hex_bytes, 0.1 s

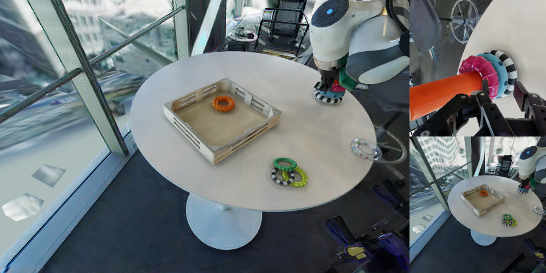R 462 374 618, 56 73 38, -59 68 -43, 38. Camera 479, 1 73 69, 100 -1 0

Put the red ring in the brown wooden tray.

80080580580380980A914
